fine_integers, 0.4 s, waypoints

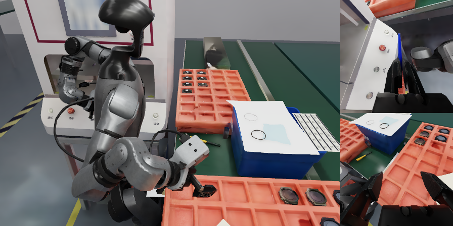R 168 -284 182, 76 31 -58, 34 -94 -5, 80. L -80 191 82, 76 15 -64, -7 -95 -30, 5. Camera 33 -637 606, 14 82 -55, 99 -16 0
16840,-28413,18178,-25881,-4259,-13288,7980,-8001,19150,8173,-26215,2762,-11915,533

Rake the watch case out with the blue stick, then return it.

16840,-28406,18185,-25878,-4268,-13288,7980,-12605,21943,10173,-25190,1866,-7806,0
